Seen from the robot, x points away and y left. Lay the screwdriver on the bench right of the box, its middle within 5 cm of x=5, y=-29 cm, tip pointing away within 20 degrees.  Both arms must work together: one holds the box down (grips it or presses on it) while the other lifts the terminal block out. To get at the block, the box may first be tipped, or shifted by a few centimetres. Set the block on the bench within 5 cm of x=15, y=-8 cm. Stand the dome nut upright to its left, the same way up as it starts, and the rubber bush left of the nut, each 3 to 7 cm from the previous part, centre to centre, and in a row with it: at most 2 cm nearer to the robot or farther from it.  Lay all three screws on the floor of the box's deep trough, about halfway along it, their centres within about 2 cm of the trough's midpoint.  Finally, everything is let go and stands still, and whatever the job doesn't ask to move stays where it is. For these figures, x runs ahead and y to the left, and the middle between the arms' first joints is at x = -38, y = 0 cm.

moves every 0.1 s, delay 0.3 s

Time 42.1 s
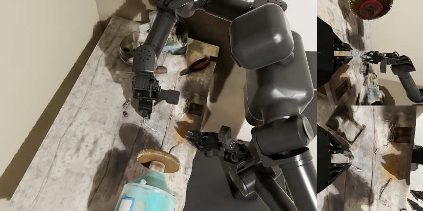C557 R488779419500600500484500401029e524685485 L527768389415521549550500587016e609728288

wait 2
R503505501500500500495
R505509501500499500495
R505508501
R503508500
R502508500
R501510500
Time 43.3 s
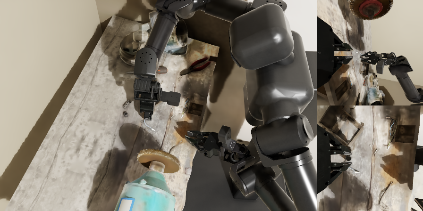C557 R489784420500600500485500401025e524687485 L527768389415521549550500587016e609728288

R501505500
R501502500
hold
hold
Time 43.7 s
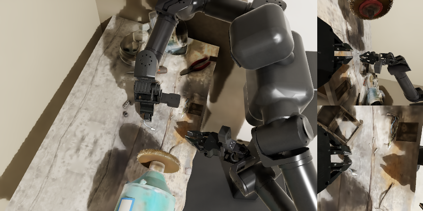C557 R489786420500600500485500401025e524689484 L527768389415521549550500587016e609728288

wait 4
R501501499500500500483
R501501499500500500483
R501501499500500500488
R501501499500500500492
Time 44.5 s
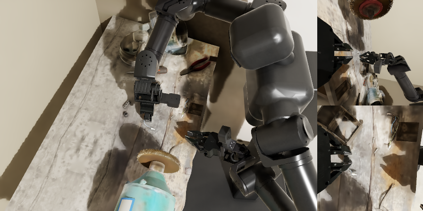C557 R489786420500600500485500401022e524689484 L527768389415521549550500587016e609728288

R501501499500500500492
R501501499500500500492
hold
hold
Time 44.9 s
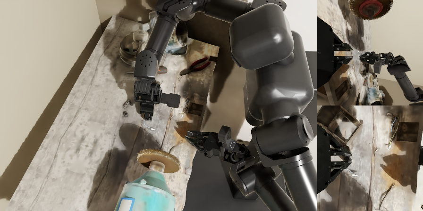C557 R489786420500600500484500401016e524688484 L527768389415521549550500587016e609728288

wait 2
R498486498
R496472497500501500490
R481472493500505501490
R467480490499509501490
R467487489499509501490
R468495489500509500490
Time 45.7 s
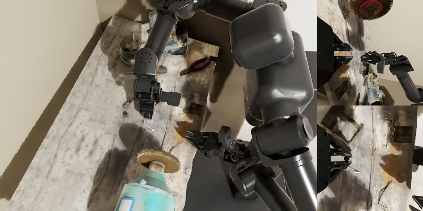C557 R488781419501600501483501401016e524687483 L527768389415521549550500587016e609728288

R468501489500509500490
R470502489500509500490
R481501493500506500490
R489506495499503500490
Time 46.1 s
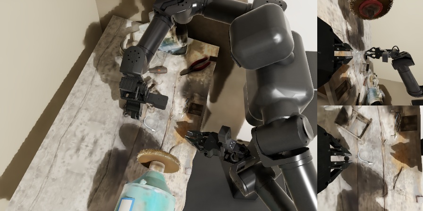C557 R476777415500600501471501404016e522687476 L527768389415521549550500587016e609728288

R492511498499502500490
R493512498500502500490
R495510499
R496508499500502500490e501513496
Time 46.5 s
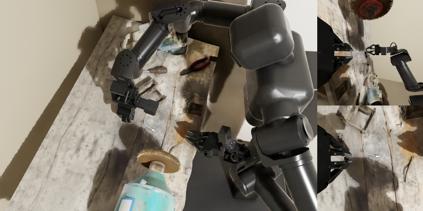C557 R469780412500600500464500407016e521691469 L527768389415521549550500587016e609728288

R495506500e502513498
R496506498
R496505499
R496505498
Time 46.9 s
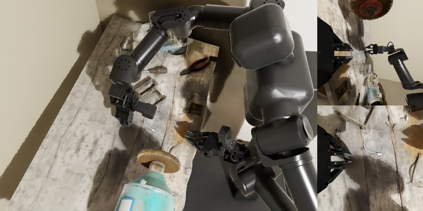C557 R467784412500600501463501407016e521695466 L527768389415521549550500587016e609728288

R497503499500501501490
R498501500
hold
hold
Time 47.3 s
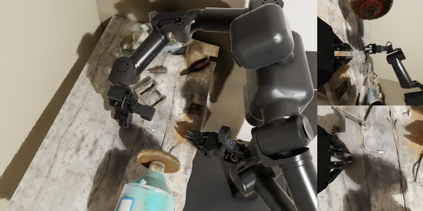C557 R466786411500600500462500408016e521698464 L527768389415521549550500587016e609728288

hold
R499500501500501500514
R499500501500501500509
R502484502500502500507
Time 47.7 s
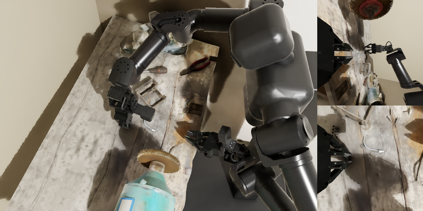C557 R466786411500600500461500408016e521698464 L527768389415521549550500587016e609728288

R505469503
R514467507499507500500
R523475510499513501500
R525484510500511500500
